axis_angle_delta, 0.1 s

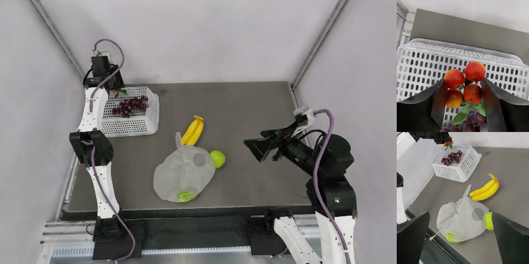R 204 -187 409, 77 63 -14, 52 -74 -43, 87. L 623 364 187, 77 16 -62, 22 -97 3, 45. Camera -90 -1 969, 49 -2 -87, -3 -100 1

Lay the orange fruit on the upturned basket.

right position: 0.0 0.0 0.0; rotation: -0.23 -0.95 0.19 0.1
left position: 0.1 0.8 0.8; rotation: 0.34 -0.33 0.88 2.9; gripper: 0.1
